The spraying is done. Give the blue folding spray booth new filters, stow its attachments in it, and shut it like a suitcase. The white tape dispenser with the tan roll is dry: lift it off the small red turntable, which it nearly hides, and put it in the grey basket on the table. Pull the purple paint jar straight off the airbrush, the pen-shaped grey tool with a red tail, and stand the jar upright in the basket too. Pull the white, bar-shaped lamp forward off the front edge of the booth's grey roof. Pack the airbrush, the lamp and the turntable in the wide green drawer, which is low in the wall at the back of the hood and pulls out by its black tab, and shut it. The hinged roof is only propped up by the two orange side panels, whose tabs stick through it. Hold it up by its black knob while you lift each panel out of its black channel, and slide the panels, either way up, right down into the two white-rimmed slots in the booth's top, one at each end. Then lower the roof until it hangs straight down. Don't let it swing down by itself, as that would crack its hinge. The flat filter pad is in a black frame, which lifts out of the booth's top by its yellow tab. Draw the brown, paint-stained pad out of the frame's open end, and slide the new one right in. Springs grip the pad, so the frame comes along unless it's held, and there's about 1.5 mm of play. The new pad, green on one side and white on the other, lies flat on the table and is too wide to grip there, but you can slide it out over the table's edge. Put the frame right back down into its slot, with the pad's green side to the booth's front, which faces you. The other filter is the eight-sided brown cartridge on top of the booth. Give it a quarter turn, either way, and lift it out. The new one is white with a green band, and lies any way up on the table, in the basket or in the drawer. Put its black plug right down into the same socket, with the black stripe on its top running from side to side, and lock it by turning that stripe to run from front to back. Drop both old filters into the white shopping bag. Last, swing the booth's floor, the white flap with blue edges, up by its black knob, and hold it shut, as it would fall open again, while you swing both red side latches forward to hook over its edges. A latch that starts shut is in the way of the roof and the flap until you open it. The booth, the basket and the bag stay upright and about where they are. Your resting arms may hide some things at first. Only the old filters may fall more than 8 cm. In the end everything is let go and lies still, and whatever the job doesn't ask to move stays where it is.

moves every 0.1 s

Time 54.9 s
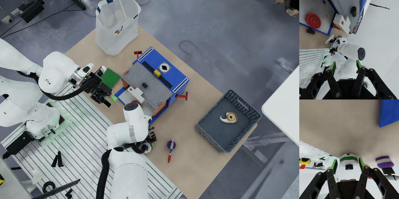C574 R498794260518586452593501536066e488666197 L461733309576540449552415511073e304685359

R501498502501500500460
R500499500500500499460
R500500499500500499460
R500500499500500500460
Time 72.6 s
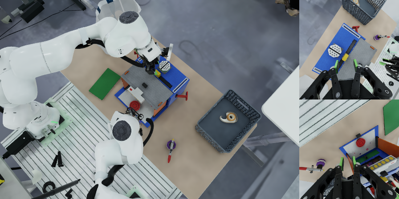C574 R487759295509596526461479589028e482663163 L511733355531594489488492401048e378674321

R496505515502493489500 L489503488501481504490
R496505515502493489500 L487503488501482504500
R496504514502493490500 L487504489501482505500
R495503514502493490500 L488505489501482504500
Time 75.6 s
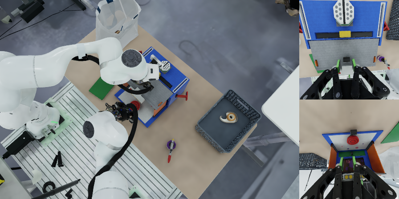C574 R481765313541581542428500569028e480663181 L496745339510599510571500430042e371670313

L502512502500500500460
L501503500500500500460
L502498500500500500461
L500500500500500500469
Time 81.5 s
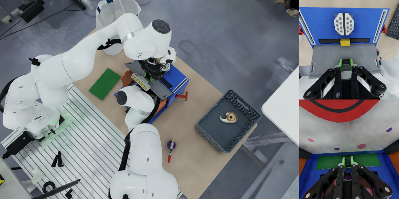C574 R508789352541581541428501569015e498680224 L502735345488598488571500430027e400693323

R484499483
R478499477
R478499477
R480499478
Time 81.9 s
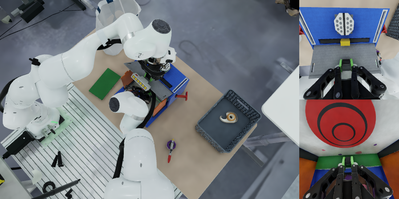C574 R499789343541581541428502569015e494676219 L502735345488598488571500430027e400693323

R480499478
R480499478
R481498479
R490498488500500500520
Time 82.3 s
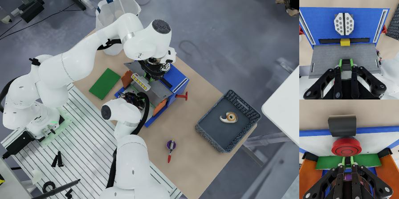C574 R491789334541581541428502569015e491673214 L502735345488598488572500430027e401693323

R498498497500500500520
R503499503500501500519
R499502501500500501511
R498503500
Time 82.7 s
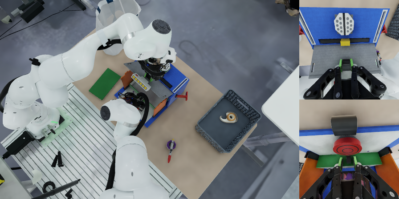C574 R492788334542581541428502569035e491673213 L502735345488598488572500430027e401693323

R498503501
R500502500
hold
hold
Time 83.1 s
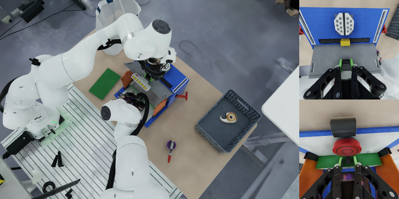C574 R491789334541581541428501569035e491672213 L502735345488598488572500430027e401693323

hold
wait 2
R495488496
R491476491500501500500
R486474485500504499500
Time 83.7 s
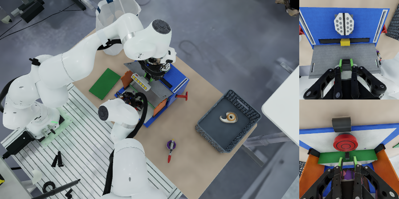C574 R489783332542581541429501570035e489671209 L502735345488598488572500430027e401693323

R485484483500507499500
R482496484500509499540
R484498485501509498540
R485498487501508498540
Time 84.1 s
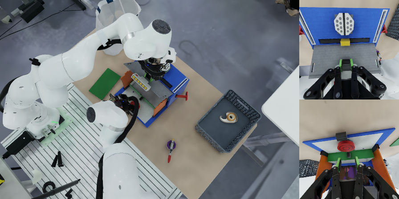C574 R482780326548580537438501578050e486669206 L502735345488598488572500430027e401693323

R489498490501506499534
R493498493500505499525
R494499494500505499517
R493499494500504499508
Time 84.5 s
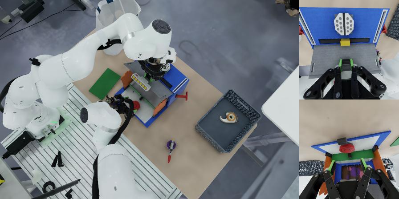C574 R478780322551579533444502583080e484669205 L502735345488598488572500430027e401693323

R494500495500503500500
R496500496501503500500
R495499496501503499500
R494499495500503499500
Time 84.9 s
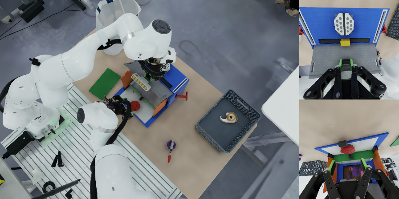C574 R476780320552579532447501585080e483669205 L502735345488598488572500430027e401693323

R497499497
hold
hold
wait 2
R506513504
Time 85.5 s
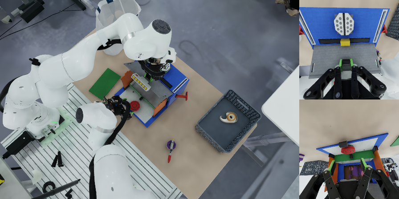C574 R476780320553579531448502586080e483669206 L502735345488598488572500430027e401693323

R512526507501501499500
R511525508
R510519509
R512516509
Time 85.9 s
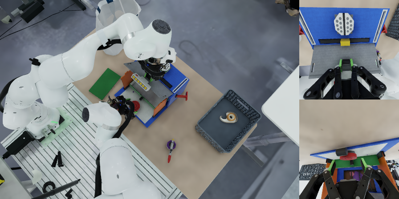C574 R481790323554578531449501586080e485672212 L502735345488598488571500430027e401693323

R510515506500500500460
R503507503500499501460
R498495501501500500460
R499497498501500500460
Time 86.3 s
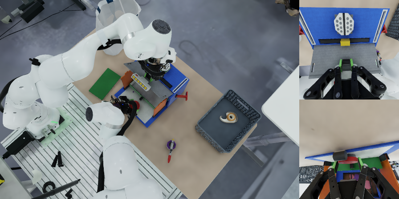C574 R482792324553579531449501586064e486673215 L502735345488598488571500430027e401693323

R500501498500500500460
R500500500500500500460
R500500500500500500460
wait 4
R499481499
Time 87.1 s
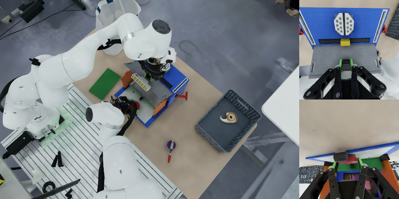C574 R482792324553579531449501586064e485673214 L502735345488598488571500430027e401693323

R498462498
R500457500
R502470502
R509488514499496500490
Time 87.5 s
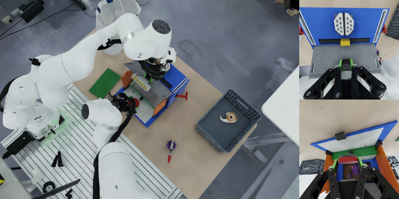C574 R483777325553578532448501585064e485670207 L502735345488598488571500430027e401693323

R512492524500493500490
R515497530500492501490
R515501532500492500490
R514500532500492500490
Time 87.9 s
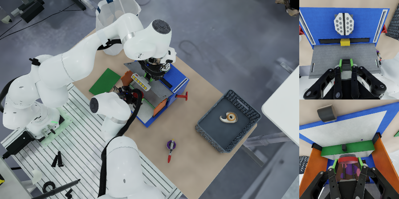C574 R489776337549579537438501579064e488672211 L502735345488598488571500430027e401693323

R514500531500492500490
R515500531500492500490
R514500529500493500490
R509507521500495500490
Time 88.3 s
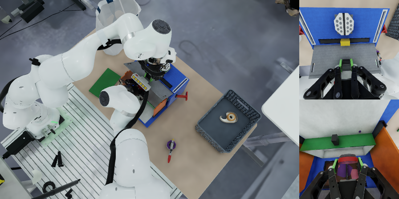C574 R495776349545579542430501572064e491675218 L502735345488598488571500430027e401693323

R506511516500496500490
R502519508
R501520504
R499517501
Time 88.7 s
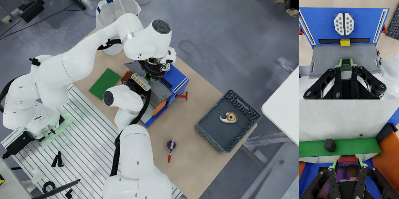C574 R496784352544579543428501570064e493679222 L502735345488598488571500430027e401693323

R499512501
R500511501
R500507501
R500505502
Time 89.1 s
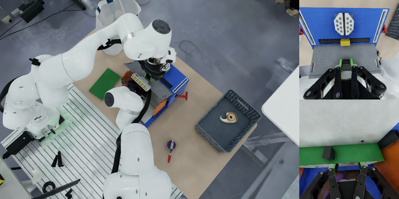C574 R496788352544579543428501570064e493680224 L502735345488598488571500430027e401693323

R500505502
R499508501
R499508501
R500506501
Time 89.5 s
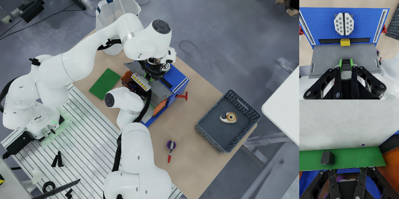C574 R496790352544579543428501570064e493681225 L502735345488598488571500430027e401693323

R500504501500500500514
R500502501500500500508
R499499502501500500508
hold
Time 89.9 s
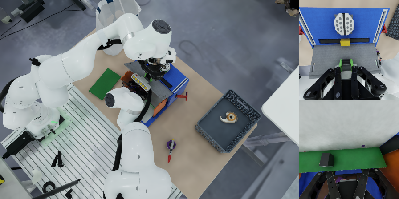C574 R496791352544579543428501570071e493681226 L502735345488598488571500430027e401693323

hold
hold
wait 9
R495484494
R489467488
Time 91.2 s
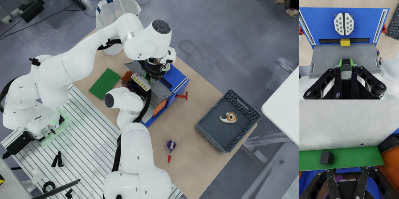C574 R495787351543578544428500570071e493680224 L502735345488598488571500430027e401693323

R486456481502504503465
R487459478504508506465
R491471480506511508467
R492476481507513509477
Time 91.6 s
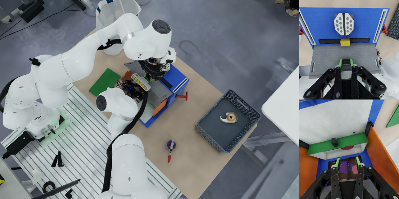C574 R490771344542579545439488578046e489671211 L502735345488598488571500430027e401693323

R492478482507513509486
R492476482508513508495
R493475482508513508500
R492477482508513508500
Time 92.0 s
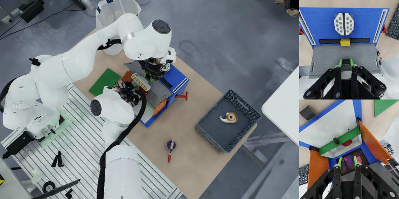C574 R487761337541578547458470586036e486667201 L502735345488598488571500430027e401693323

R492477482508513509500
R492477482508512509500
R493477482507512509500
R493477483508513508500
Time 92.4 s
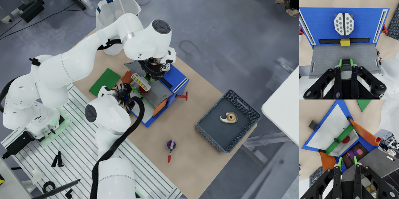C574 R484751331539577550480454587036e483664190 L502735345488598488571500430027e401693323

R494477486508513508500
R495477487508513508500
R499477490507513509500
R500477492507513509500
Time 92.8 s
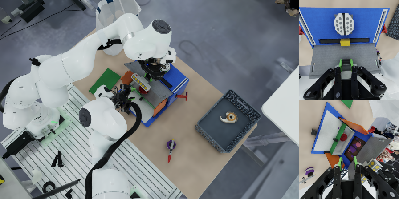C574 R482740326539576552504443582036e481663182 L502735345488598488571500430027e401693323

R501477496508513509500
R504476498508513508500
R507477502508512508500
R508477504508513509500
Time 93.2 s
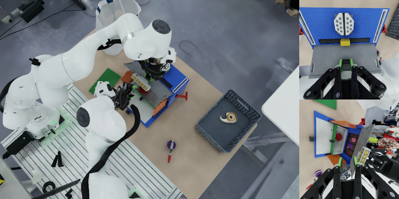C574 R484730326539574554528434570036e480663178 L502735345488598488571500430027e401693323

R510477507508513509500
R511476508507513508500
R511478509506511507500
R510482509506510507500
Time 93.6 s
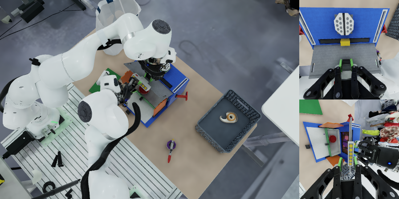C574 R489720330540573555548432555036e480663178 L502735345488598488571500430027e401693323

R505492505503506504500
R501498501
R498501499
hold
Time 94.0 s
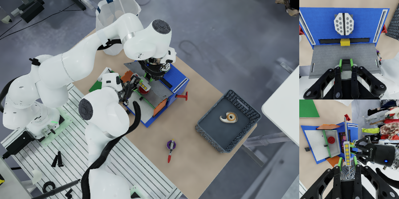C574 R490719331540573555551432553036e481663179 L502735345488598488571500430027e401693323

hold
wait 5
R503508505
R506515511
R509519515
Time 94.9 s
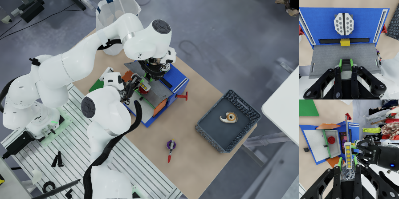C574 R491723333540574554551433553036e481663182 L502735345488598488571500430027e401693323

R509516515501499500500
R504507507501499499464
R501501502501499499464
R499498499501500500467
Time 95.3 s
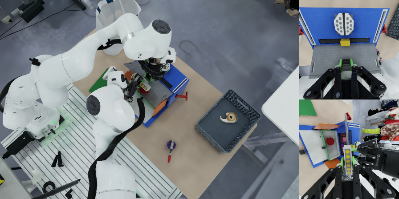C574 R493726336540573555550432554023e483663185 L502735345488598488571500430027e401693323

R500500499501500500476
R500500499500500500477
R500500499500500500478
R500500499500500500478
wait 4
R495493495
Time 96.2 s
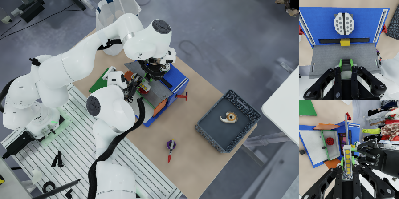C574 R493726336540573556550432553023e482663184 L502735344488598488571500430027e401693323

R491486491
R488481488
R489484489
R493507488
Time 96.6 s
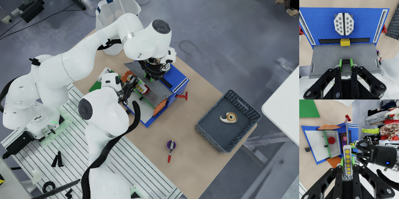C574 R489720331540573555550432553023e481663179 L502735345488598488571500430027e401693323

R495524484499500501490
R496529484
R499525489500500501490
R501528491499500501490
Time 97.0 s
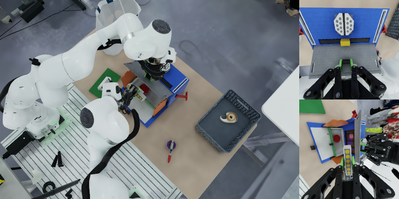C574 R487732324539575554552434554023e479663176 L502735345488598488571500430027e401693323

R502534491499499502490
R502519496
R506518500
R510524503499500501490
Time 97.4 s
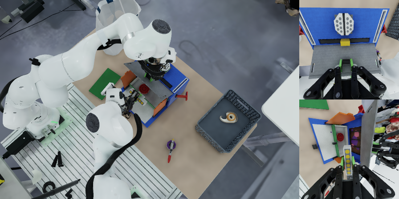C574 R489742322538576553553435555023e480663176 L502735345488598488571500430027e401693323

R512537503
R507521505
R508516507500500501490
R512521509
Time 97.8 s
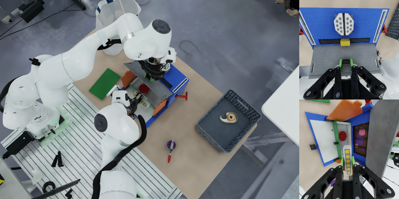C574 R492751322537577552554437556023e481663180 L502735345488598488571500430027e401693323

R518532512498499501490
R512521511
R510517510500500501490
R513520511500500501490
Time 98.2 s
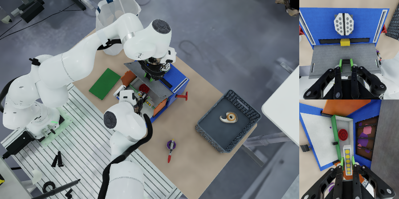C574 R499763325536579550555439557023e485664189 L502735345488598488571500430027e401693323

R519532514499499502490
R513520513
R510517511500500501490
R510519511
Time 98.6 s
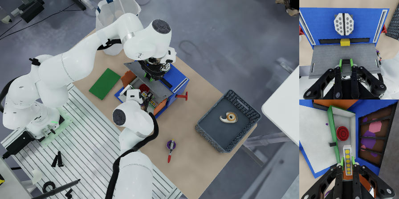C574 R505772329534580549556441558023e490666198 L502735345488598488571500430027e401693323

R514524513
R512519514
R507512511
R505511509
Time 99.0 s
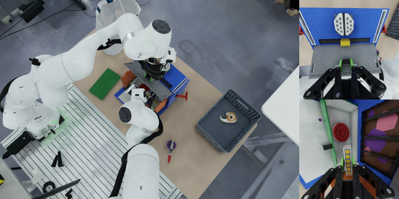C574 R509780333534580549556441558023e494669205 L502735345488598488571500430027e401693323

R504508507
R503506506
R502505506
R503507506
